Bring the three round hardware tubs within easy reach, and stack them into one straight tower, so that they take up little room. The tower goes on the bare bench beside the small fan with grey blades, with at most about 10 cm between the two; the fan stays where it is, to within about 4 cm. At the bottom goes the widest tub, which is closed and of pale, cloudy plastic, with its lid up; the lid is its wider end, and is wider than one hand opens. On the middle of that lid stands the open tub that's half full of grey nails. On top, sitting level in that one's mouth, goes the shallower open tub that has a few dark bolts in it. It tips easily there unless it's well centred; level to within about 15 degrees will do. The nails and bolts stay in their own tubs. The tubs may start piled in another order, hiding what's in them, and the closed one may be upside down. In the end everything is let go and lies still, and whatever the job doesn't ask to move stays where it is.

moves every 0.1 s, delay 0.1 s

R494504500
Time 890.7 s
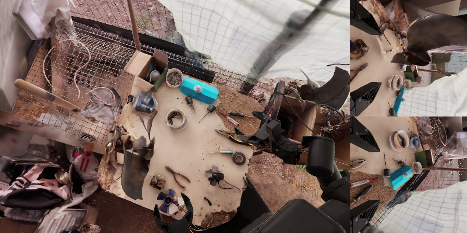C576 R572723306449556565578499563108e661710218 L489724226462526589592501539109e549672100

R488507499500498500500
R478514498499496500500e503499518
R471518499499495499500e500501523
R473518498499495499500
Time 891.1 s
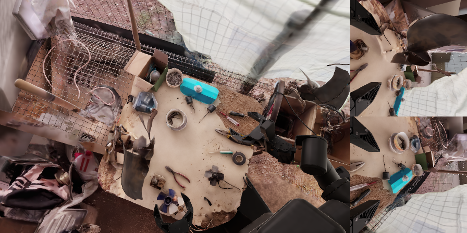C576 R564728306446557562575499566108e661711223 L489724226462526589592501539109e549672100

R473516498500496499500
R470518497499495499500
R468518497499495500500
R469518499499495500500
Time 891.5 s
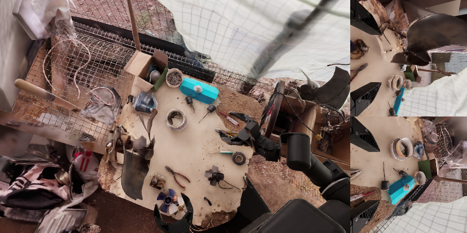C576 R555734305444558559572499570108e657713229 L489724226462526589592501539109e549672100

R468520498499495499500
R469519499500495499500
R467518497499495500500
R468519498499495500500
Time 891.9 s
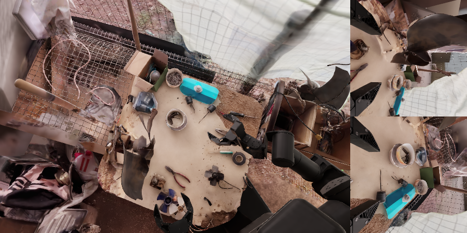C576 R542742305441559555567499574108e651715235 L489724226462526589592501539109e549672100

R467518498499495500500
R468519498499495499500
R467518498499495500500
R469517499499495500500
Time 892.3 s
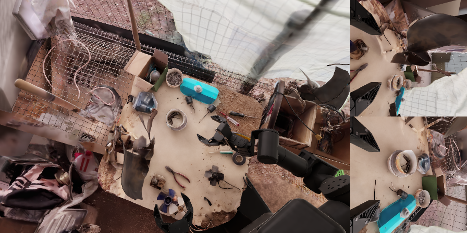C576 R528751304437560549561500579108e643716240 L489724226462526589592501539109e549672100

R481511499
R484508500500498500500
R482510499500498500500
R482510498500497499500
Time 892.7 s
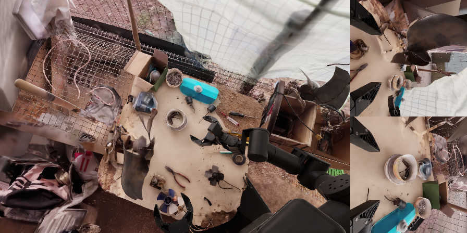C576 R521755304436561546558500581108e638717243 L489724226462526589592501539109e549672100

R485508499
R488505500
R490505499499499500500
R492504499e497498508
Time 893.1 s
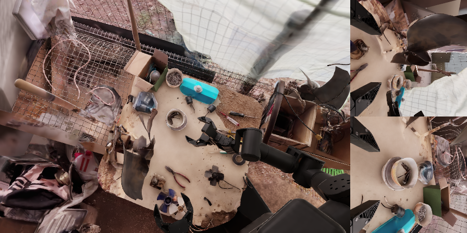C576 R516759303435562545556499583108e634717245 L489724226462526589592501539109e549672100

R493503500500499500500e499497509
R495504501
R495504500500498500500
R494503500
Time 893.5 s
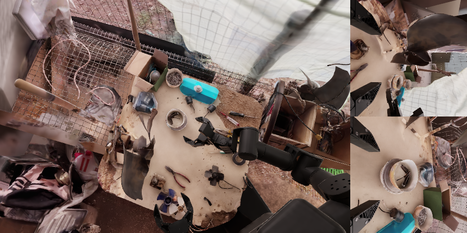C576 R513760303434562543555500584108e632717247 L489724226462526589592501539109e549672100

R497502501
hold
hold
hold
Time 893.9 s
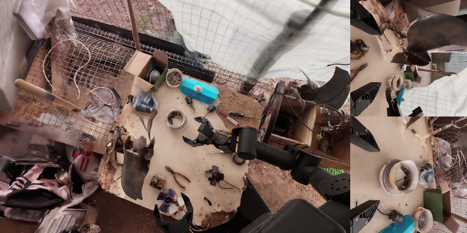C576 R512761303434562543554500584108e632717248 L489724226462526589592501539109e549672100

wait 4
R496505502
R492511504
R487517507501500501500
R483520510502500503500
R481519511503500505500
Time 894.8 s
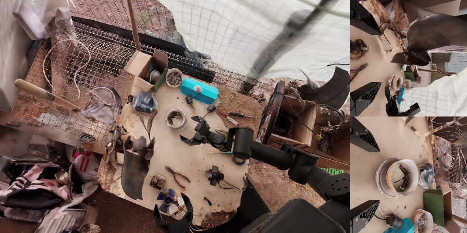C576 R507766307432559544554500584108e628717249 L489724226462526589592501539109e549672100

R481516512504500507500
R482510511506500509500e491499503
R484506510507500510500e492499503
R488504508507500509500
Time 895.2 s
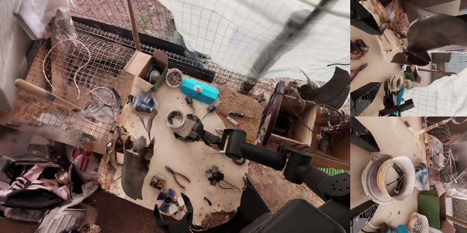C576 R499769312425545549554500584108e623717248 L489724226462526589592501539109e549672100

R490502507505500508500
R492502505503500505500
R493501505502500503500
R496500502501500502467e496498507
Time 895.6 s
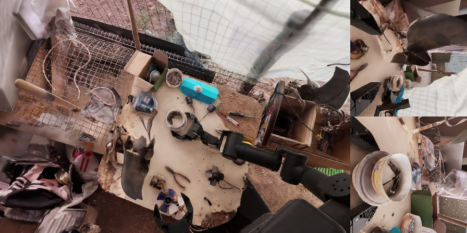C576 R495770314421536551554500584108e620717248 L489724226462526589592501539109e549672100

R499500501500500500467e500498507
R501501501501500499470
R502502501500500500473
R502502501500500500474
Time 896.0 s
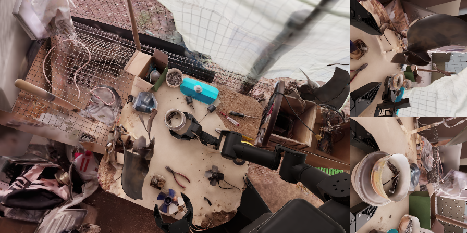C576 R494769314421534551554500584101e619717250 L489724226462526589592501539109e549672100

R502503501500501499474
R502498501
R502493500
R502482501
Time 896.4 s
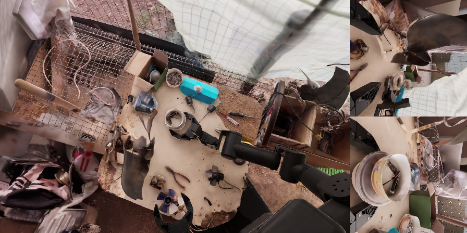C576 R495769314422535551554500584101e620717250 L489724226462526589592501539109e549672100

R500472502e512495512
R498471503e509495512
R497478502
R497487501
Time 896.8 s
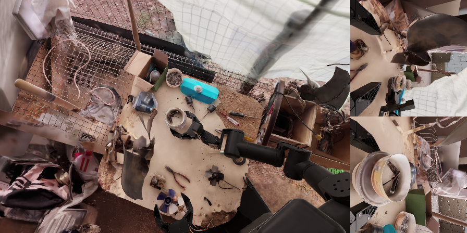C576 R495762314422536551555500584101e624716253 L489724226462526589592501539109e549672100

R498491502
R498494502
R498494502
R498494502
R498494502
R498495502
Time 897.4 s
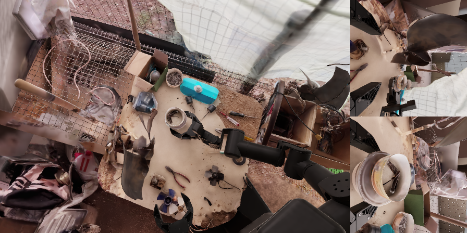C576 R495761314422535551555500584101e624716253 L489724226462526589592501539109e549672100

R499496501
R499497500
R500499500
hold
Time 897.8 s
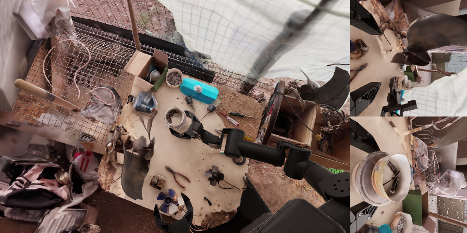C576 R495760314421535551555500584101e624715253 L489724226462526589592501539109e549672100

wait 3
R502501497500497500490
R503501494500495500490
R506501488500490500490
R506501480500484500490
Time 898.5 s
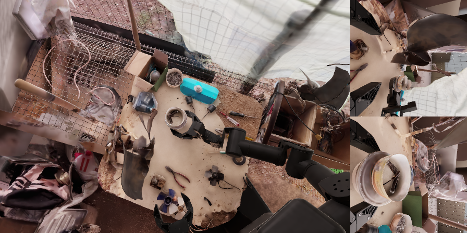C576 R496760313418534547550500587101e626715254 L489724226462526589592501539109e549672100

R510503479500483500490
R510502479500482500490
R509502478500482500490
R510501480500482499490
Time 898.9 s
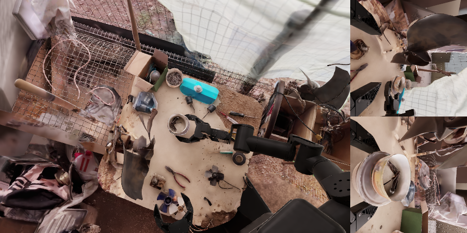C576 R499760302408534521522500597101e635711259 L489724226462526589592501539109e549672100

R510502479500482499490
R510502481501482500490
R510503480500482500490
R511504480500482499490
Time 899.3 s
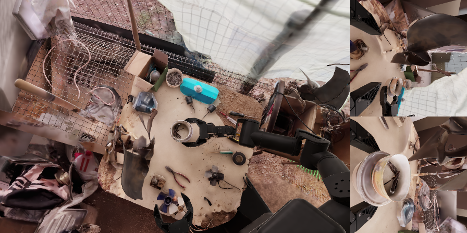C576 R503761294406534498498500600101e638708263 L489724226462526589592501539109e549672100

R511503481501482499490
R510502481501482500490
R510502481500483500490
R509503480500483499490
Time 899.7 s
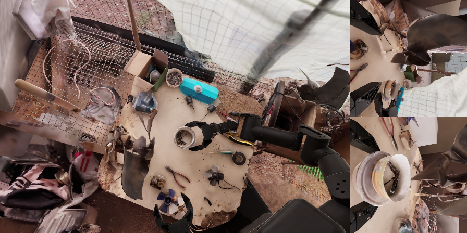C576 R507762284410534473471500596100e637706267 L489724226462526589592501539109e549672100

R508502479500482500490
R507500479500482500490
R508502480500482500490
R508501479500482500490
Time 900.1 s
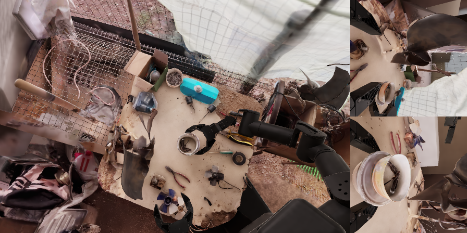C576 R512762275421535450446500584100e632705270 L489724226462526589592501539109e549672100

R506505482500485500490
R504506485500488500490
R502505491499493499490
R500506496499497500490
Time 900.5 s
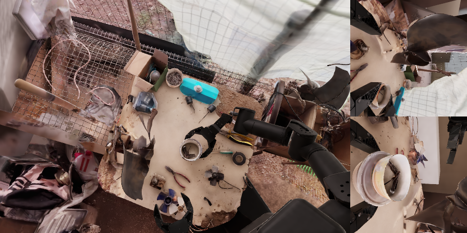C576 R515764268433535435430500572100e624705271 L489724226462526589592501539109e549672100

R500508498
R500510497499499500490
R500508497499498499490
R499506498
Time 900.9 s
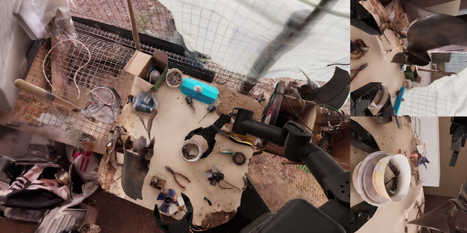C576 R515768267435535433428500570100e620706270 L489724226462526589592501539109e549672100

R498505499
R499507498
R499506498
R500504499
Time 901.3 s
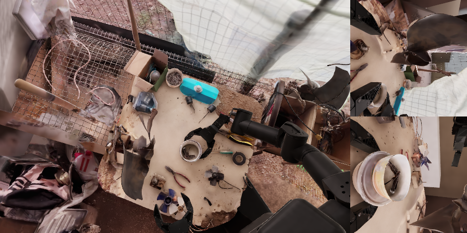C576 R515770267435534432428500569100e617706269 L489724226462526589592501539109e549672100

R501503499
R501503499
R501503499
R501503499
R501503499
R501502499
R501502499
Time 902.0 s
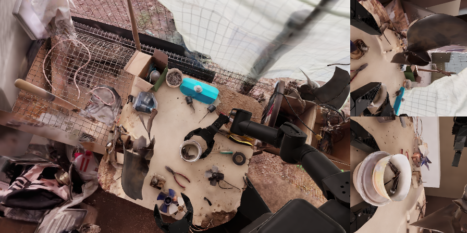C576 R515770267435534432428500569100e616706269 L489724226462526589592501539109e549672100

R501502499
R501501499
hold
hold
hold
